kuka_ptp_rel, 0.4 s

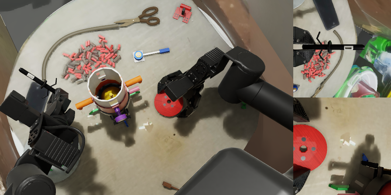R joints 12 -28 10 -109 34 13 77, 300 -157 5, 0 50 -86, 100 0 0, 95. L joints -55 54 -81 -123 114 -3 59, 479 96 187, 63 -22 -74, 10 -93 36, 12. Camera 182 20 1005, 17 -13 -98, -61 -79 0

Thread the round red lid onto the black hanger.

R: PTP_REL {A1 1.52, A2 0.11, A3 -0.75, A4 -6.05, A5 1.35, A6 4.07, A7 2.15}
R: GRIP(54.6)
L: PTP_REL {A1 10.00, A2 2.17, A3 -2.27, A4 -10.32, A5 -22.09, A6 -7.04, A7 8.80}
L: GRIP(0.0)
